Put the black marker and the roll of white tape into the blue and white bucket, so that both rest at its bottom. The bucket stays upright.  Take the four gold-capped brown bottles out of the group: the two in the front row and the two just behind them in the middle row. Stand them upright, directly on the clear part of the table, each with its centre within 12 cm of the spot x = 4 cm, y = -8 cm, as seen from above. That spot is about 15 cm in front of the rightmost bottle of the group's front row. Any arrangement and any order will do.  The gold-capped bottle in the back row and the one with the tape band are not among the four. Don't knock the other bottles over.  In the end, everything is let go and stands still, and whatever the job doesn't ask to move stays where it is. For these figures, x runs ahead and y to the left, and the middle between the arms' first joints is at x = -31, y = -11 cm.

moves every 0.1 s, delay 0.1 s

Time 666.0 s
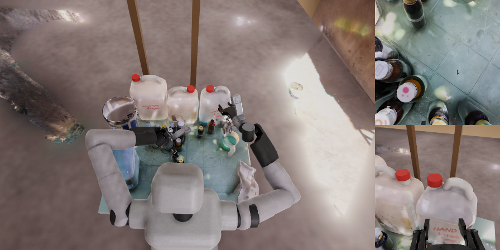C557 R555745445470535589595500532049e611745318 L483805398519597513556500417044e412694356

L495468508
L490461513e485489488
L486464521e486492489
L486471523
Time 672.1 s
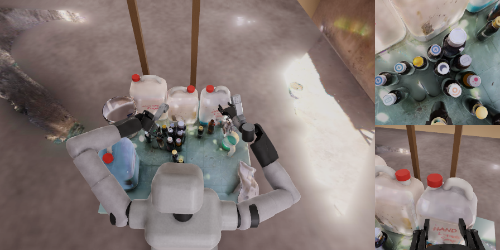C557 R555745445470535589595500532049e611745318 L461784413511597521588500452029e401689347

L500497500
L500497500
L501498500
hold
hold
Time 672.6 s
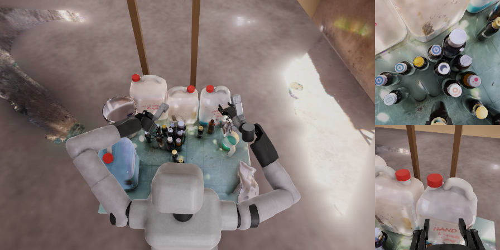C557 R555745445470535589595500532049e611745318 L461783413511597521588500452029e400690347

L502505495500503501490e499502500
L505522482500509502490e496508500
L511540463499516502490e492516500
L517551445498521501490e490521500
L522548438497523499490e490521499
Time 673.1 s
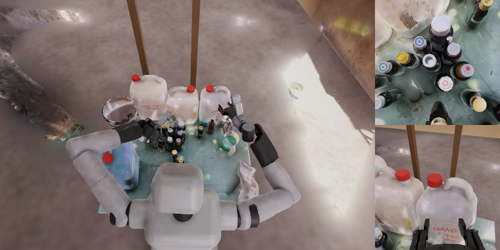C557 R555745445470535589595500532049e611745318 L464795402513597521575505434029e398694347

L522538440496520497490e492518499
L516523458497513497490e494513499
L506511480498505499490e497506499
L501503495
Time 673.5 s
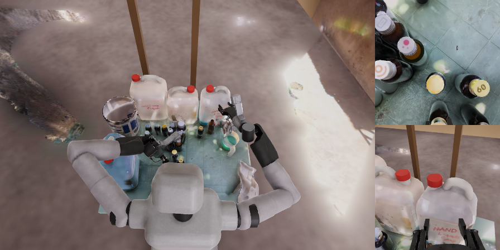C557 R555745445470535589595500532049e611745318 L470805386519597515561500421029e396699347

hold
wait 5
L500501499500500500517
L500501499500500500517
L500501500500500500514
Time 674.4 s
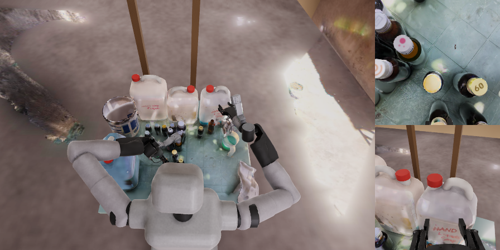C557 R555745445470535589595500532049e611745318 L470806385519597515561500421041e396699347

L500501500
hold
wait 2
L500488500
L500476500
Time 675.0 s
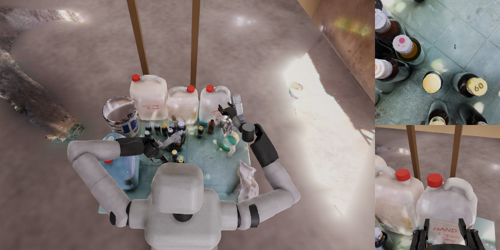C557 R555745445470535589595500532049e611745318 L470805385518597514561500421044e395698346

L501456503
L501444503
L502442505
L501447504
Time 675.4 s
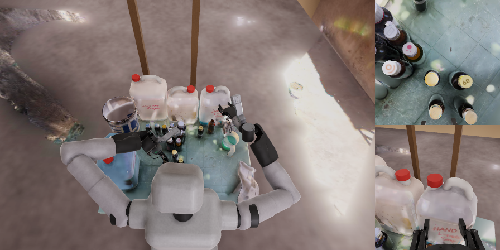C557 R555745445470535589595500532049e611745318 L470786385518597513561499421044e393691341

L501469503
L501488503
hold
hold
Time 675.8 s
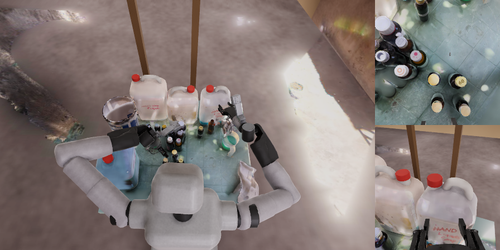C557 R555745445470535589595500532049e611745318 L470779386519597515561500421044e392688338

hold
hold
hold
hold
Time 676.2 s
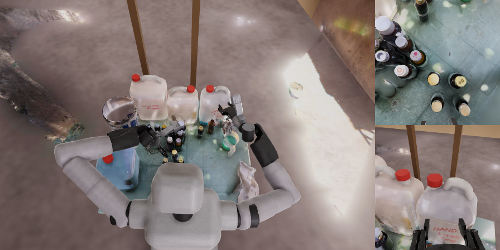C557 R555745445470535589595500532049e611745318 L470778385519597515561500421044e392687338

hold
hold
hold
hold
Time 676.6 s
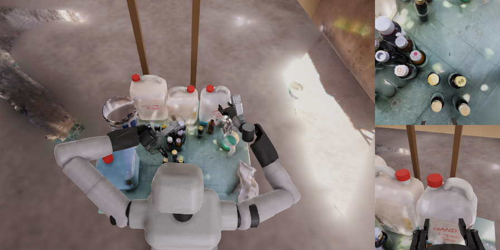C557 R555745445470535589595500532049e611745318 L470778385519597515561500421044e392687338

hold
hold
hold
hold
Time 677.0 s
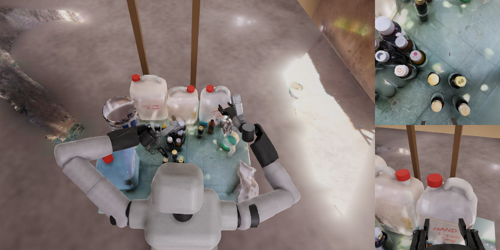C557 R555745445470535589595500532049e611745318 L470778385519597515561500421044e392687338

done
